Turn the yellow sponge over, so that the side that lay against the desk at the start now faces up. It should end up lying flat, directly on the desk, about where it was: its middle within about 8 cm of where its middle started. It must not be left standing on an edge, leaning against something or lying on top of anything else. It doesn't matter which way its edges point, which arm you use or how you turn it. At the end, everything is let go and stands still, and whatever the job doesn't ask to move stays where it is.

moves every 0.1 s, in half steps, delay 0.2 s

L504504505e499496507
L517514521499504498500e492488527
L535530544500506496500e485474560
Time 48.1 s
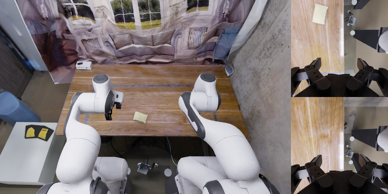C556 R571732375501600498498498400085e570646258 L447731375498600501495501400085e446646257

L561552570498510494500e480460601
L584580591497514493500e479450645
L607606605492514490500e486448685
L624630609490514491500e503454715
L632652608491512493500e523470732
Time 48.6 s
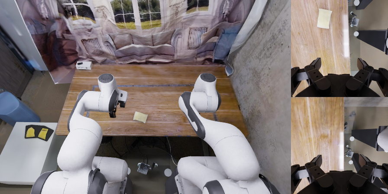C556 R571732375501600498498498400085e570646258 L454737383499600504489504401085e444643266

L636670600490512496500e547490738
L634680586491512499500e568510731
L625684568492510501500e582530713
L612676554494508502500e589544688
L597660538497506503500e586552655
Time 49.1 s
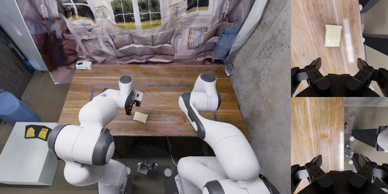C556 R571732375501600498498498400085e570646258 L477762399502600501478502402085e448639299

L574630528498504505500e579550619
L549592521e561540581
L525554520e538526547
L511526517
L503510514
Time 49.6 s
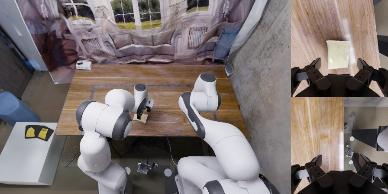C556 R571732375501600498498498400085e570646258 L492787403500600499472499404085e460645323

L504504509
L504506505
L505506502
L504508500
L504508500
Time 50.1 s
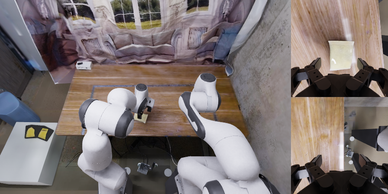C556 R571732375501600498498498400085e570646258 L493788405499600500473500404085e462647326

L504508500
L506508500
L506508500
L504508500
L504508500
L503508501
L503508501
L505518496
L507530491
L507540491
L506548489
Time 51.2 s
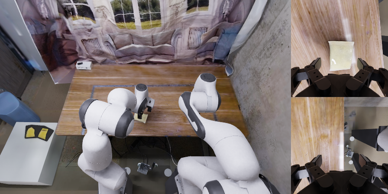C556 R571732375501600498498498400085e570646258 L493788404499600500473500404085e462647326

L504556490
L503560492
L504558494
L504544494
L505538496
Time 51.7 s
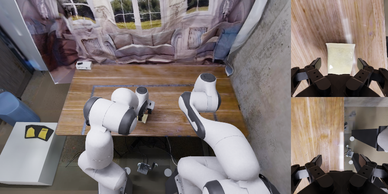C556 R571732375501600498498498400085e570646258 L493796404499600500474499403085e465649330

L506530498
L506528500
L507528501
L507530501
L505530502
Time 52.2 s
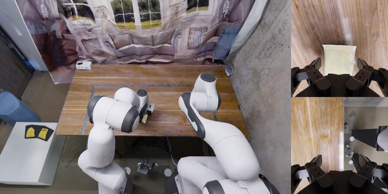C556 R571732375501600498498498400085e570646258 L493801403499600500474499403085e467652333

L505528502
L505522502
L505516502
L506512504
L506510504
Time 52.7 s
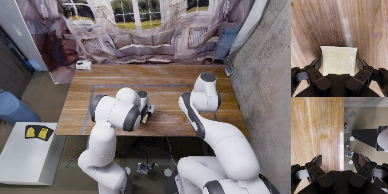C556 R571732375501600498498498400085e570646258 L493804403499600500475499403085e468653335

L503508503
L502508504
L501506502
L501506502
L501506502
L501506502
L501506502
L501506502
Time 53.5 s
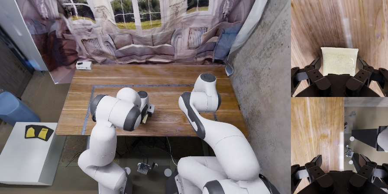C556 R571732375501600498498498400085e570646258 L494805403499600500475499403085e469654336

L501504502
hold
hold
hold
hold
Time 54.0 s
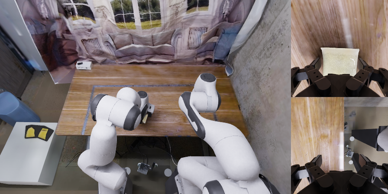C556 R571732375501600498498498400085e570646258 L494806403500600499474499403085e469655337

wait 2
R487506505500500506500 L499498498500500500460
R474510511501500513500 L499498498500500500460
R450520520501500523500 L499498498500500500460
R431530528500498532500 L499498498500500500460
R422538532498498538500 L497498493500500500460
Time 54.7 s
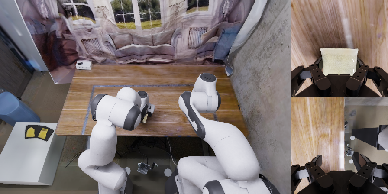C556 R570732376499600499498499400085e570646259 L494806404500600500474500403067e469655337

R418544533499498539500 L496498491498500501460
R420544532499498539500 L494480491499500492460
R420544532499498539500 L493462492497498482460
R422542532499498539500 L489432494495496467490
R424542531499498539500 L482406492494496459490
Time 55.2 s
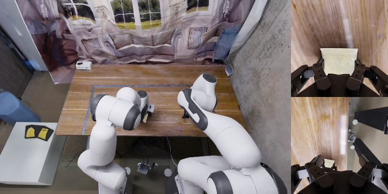C556 R556737381477597500498499400085e574643266 L494805404502600500474500403062e467654336

R446534522499498529500 L478416487495498467490
R449532523499498529500 L477408481493498466490
R443532525500498532500 L484406476492498460490
R434532529502498536500 L489400474489498453490
R431536532502498538500 L488396475490498450490
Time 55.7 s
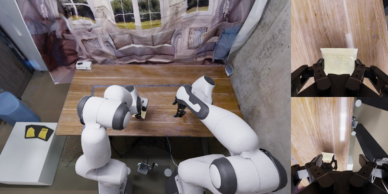C556 R544742386457590499499498400085e577640276 L492794407525597499479504402062e457649332

R431538532500498537500 L485398478492496447490
R432538534500498537500 L487400479492496447490
R433536538500500537500 L491406482493496445490
R434536540502500536500 L491412484493496445490
R437536541502498536500 L490416487493496445490
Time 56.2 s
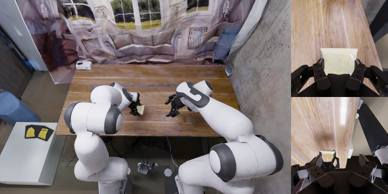C556 R531747390436577499499499400085e578639287 L490778406554584496485505401062e449644324

R436534539500498537500 L491420489491496445490
R437532536501496539500 L492426490491496445490
R437532536501496539500 L492430490492496443490
R439532536501498539500 L493438492492496443490
R439532536501498539500 L493446494492498443490
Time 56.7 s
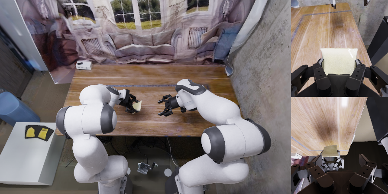C556 R519751395420560500499499400085e574639302 L488764406580561497492506401062e444643322

R441532535501498539500 L491456495489498442490
R443530534501498539500 L492462497489498442490
R447530534501498540500 L492468497489498442490
R451530533501498540500 L492474497489498442490
R468526528503498529500 L497482497492500458490
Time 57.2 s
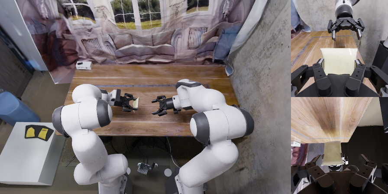C556 R508755399408539500499499400085e567642318 L486755405595530499498504400062e439646327

R472524526502500527500 L497488497494500464490
R474518526502500525500 L498488496494502470490
R475512523502500525500 L500484494496502474490
R476512521502500525500 L499486492494504481490
R477512518502500525500 L499488492497504486490
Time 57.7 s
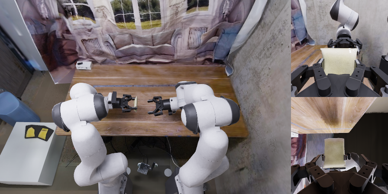C556 R501758402403522499500499400085e562648331 L485753406600507502502502400062e434651336

R479512517502500525500 L500488489496504491490
R480514515501500523500 L500488489497504493490
R483512516501500523500 L500488489497504493490
R484512515502502525500 L499488487497504493490
R488508513502502521500 L499488487497504493490
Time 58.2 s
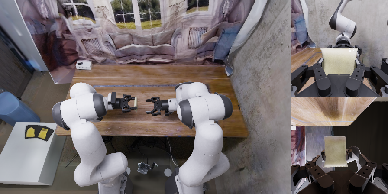C556 R498759404400510499501499400085e560653339 L485753407600503503503501400062e432653338

R494508511502502514500 L501488487495506493490
R497506510501500508500 L501488487496506495490
R497502508502500506500 L501490487496506495490
R497498508502500506500 L501490487496506495490
R498498505 L501490487496506495490
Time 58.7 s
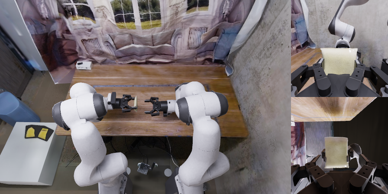C556 R496761405400502499501499400085e559656344 L485753407600502503503501400061e432653338

L501490487496506495490
L501490487496506495490
L499492487496504495490
L500496489497504497490
R499504503 L499500492
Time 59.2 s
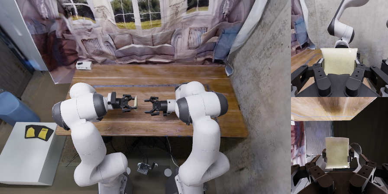C556 R496760405400502499501500400085e559657344 L485752406600501502502501400061e432653338

R499504503 L501500491
L501500493
L500500494
L500502494
L500502494
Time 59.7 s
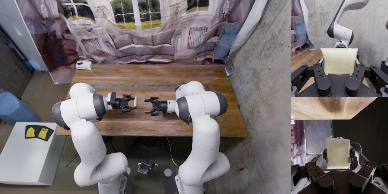C556 R496761405400500499501500400085e559658345 L485751406600499502502501400061e432653338

L500500494
L500500494
L500500494
L500500494
L500500494
R486502503 L501502493
R471506509 L502502495
R458508508497498499500
R449512508
R439516505
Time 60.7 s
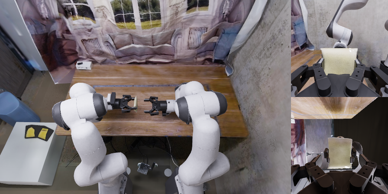C556 R494760406400499500500500400085e559658346 L485752405600499501501501400061e432653339

R431518504496498495500
R431516504496498495500
R432516504496498495500
R448514506495500493500
R464514506495500493500
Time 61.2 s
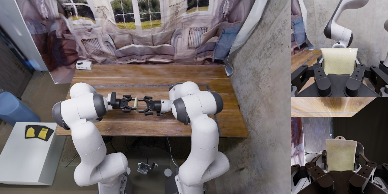C556 R484760406400497498502501400085e555659346 L485752405600500501501500400061e432653339

R479514506495500493460
R488512507496500495460
R494514507496500495460
R496514506496500495460
R496514506496500495460
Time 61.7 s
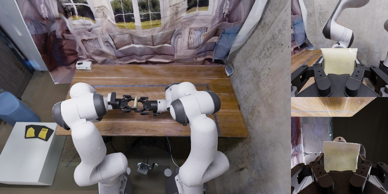C556 R478760406400497498502501400068e553660346 L485752405600500501501500400061e432653339

R498512505496500495460
R498512505496500495460 L502498499500500500524
R498512505496500495460 L501498497500500500524
R498512505496500495490 L501498497500500500524
R497512503496500495490 L496498502500500500517
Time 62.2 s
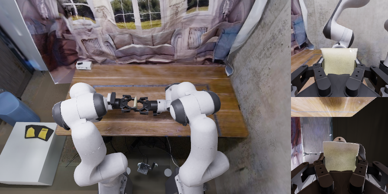C556 R478761406400497498502501400061e553660346 L485752405600500500500500400065e432653339

R498512501 L473498502500498500508
R497508499 L451498502
R502512499499500487490 L440496501
R508516499501500480490 L432494497499498503500
R516522498499500466490 L424492494500498506500
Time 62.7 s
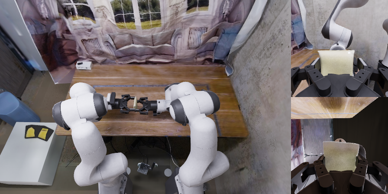C556 R478762407400499498502499400061e553660346 L483752405600501499499500400085e432653339

R523522493502498456490 L418490490499498509500
R525520488501496448490 L417486488500498511500
R528516484502496445490 L417482488501498513500
R530516479502498445490 L424478488502498514500
R531518476502498445490 L428476488502498514500
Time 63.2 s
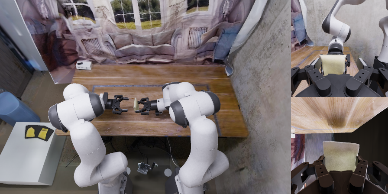C556 R481771408402522499501499400061e552657343 L470752403600505499499499400085e429653337

R533522474502498445490 L437476489502498514500
R533522474502498445490 L443476488502496514500
R533524476502498445490 L451478492501496513500
R532524478502498445490 L458478491502496514500
R532524478500500446490 L467482494501498513500
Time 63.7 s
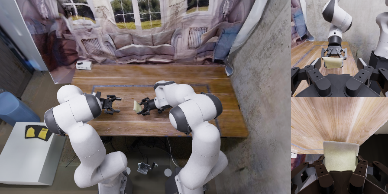C556 R484778408416555499501499400061e550652335 L458750401599513499499499400085e427651333

R531526481500500446490 L477484496501498513500
R529526482502500445490 L485488500502498510500
R527528482502498445490 L489492500501496508500
R526528485502498445490 L492496501502496506500
R526530485502500445490 L492500501502496506500
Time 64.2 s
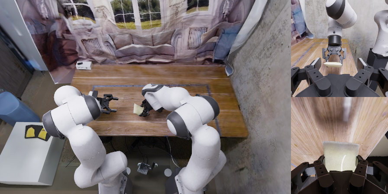C556 R488785407440580499501499400061e546651330 L453747400598518498498499400085e428649329

R528534489502500445490 L492500501502496506500
R527540491501500444490 L492500501502496506500
R526542494501502444490 L492500501502496506500
R523544497503502443490 L492500501502496506500
R517538504504502451490 L492500501502496506500
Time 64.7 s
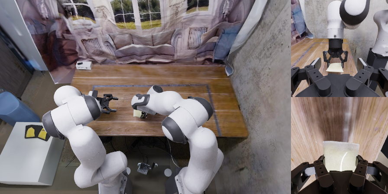C556 R491790404471596499502499400061e540652327 L453747400598518498498499400085e428649329

R513534506504500457490 L494500500502496504500
R511534506501500471490 L496500500
R514536507499500481490
R516538507497500488490
R517538506497500493490 L503502497
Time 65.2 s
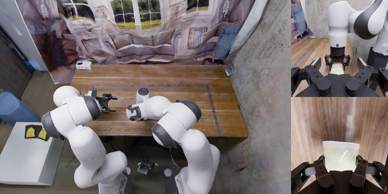C556 R492797404496600501501501400061e530656325 L452747400598520499499500400085e428648328

R515534505 L503502497
R510530504 L503502497
R505524507 L504502498
R502520506 L504502498
R500512504500500500524 L504500498
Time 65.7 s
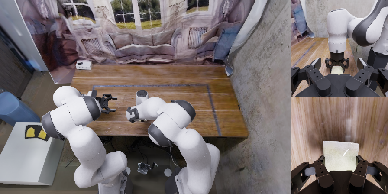C556 R494804404500600500501500400061e526660327 L452747400598520500500500400085e428648328

R502506504499500503524
R501500502499500503524
R501498502499500503518
R501484502501498502509
R501472502
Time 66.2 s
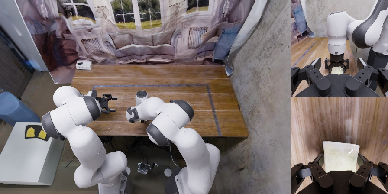C556 R494805404501600500500500400080e525661328 L452747400598520500500500400085e428648328

R502454499
R506440498
R509438494
R511440489
R512446482
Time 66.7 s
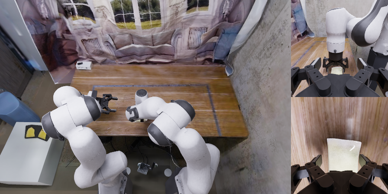C556 R493802406499600502501502400085e527660327 L452747400598520500500500400085e428648328

R515454479495500498500
R517462478495500498500
R519466477495500498500
R520468479494500496500
R519468477494500496500
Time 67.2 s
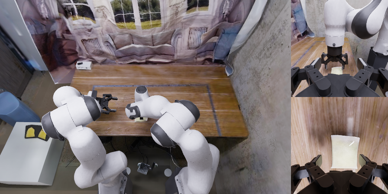C556 R492795407499600502501502400085e530657325 L452747400598520500500500400085e428648328

R517470478
R518472480
R518476480
R518480480
R518484480
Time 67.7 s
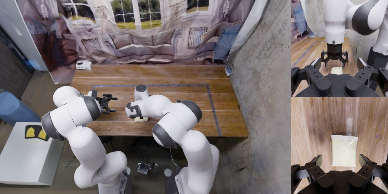C556 R492792407499600502500502400085e531655324 L452747400598520500500500400085e428648328

R518486480
R518488480
R518488480
R515488483
R513488484
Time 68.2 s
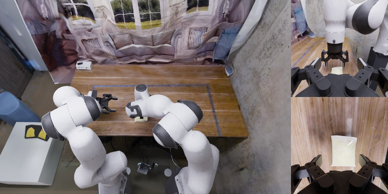C556 R493791407500600501500501400085e532655324 L452747400598520500500500400085e428648328

R512490487
R512490487
R512492487
R510492487
R510492487
R510490487
R510490487
R510490487
R510492487
R510492487
R509492490
R509492490
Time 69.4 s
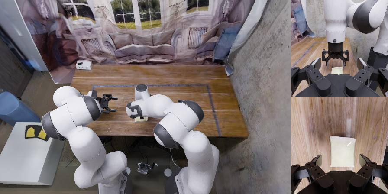C556 R493791406500600501500501400085e532654323 L452747400598520500500500400085e428648328

R507494491
R506494493
R504496494
R504498494
R504498494
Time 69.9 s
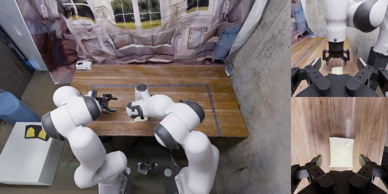C556 R494790405500600500501500400085e533654323 L452747400598520500500500400085e428648328

R504498494
R503498497
R503496497
R503496497
R503498497
R503498497
R503498497
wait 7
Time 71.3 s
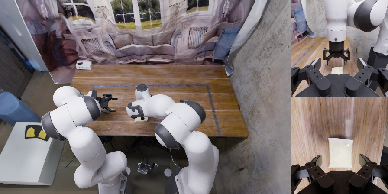C556 R494790404500600500501500400085e534653323 L452747400598520500500500400085e428648328

hold
hold
hold
hold
hold
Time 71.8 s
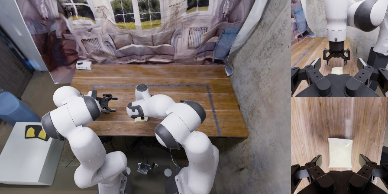C556 R494789404500600500501500400085e534653323 L452747400598520500500500400085e428648328

hold
hold
hold
hold
hold
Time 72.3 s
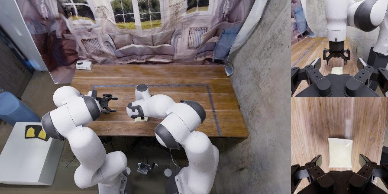C556 R494789404500600500501500400085e534653323 L452747400598520500500500400085e428648328

hold
hold
hold
hold
hold
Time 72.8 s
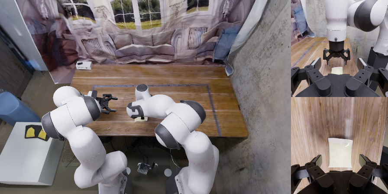C556 R494789404500600500501500400085e534653323 L452747400598520500500500400085e428648328

done
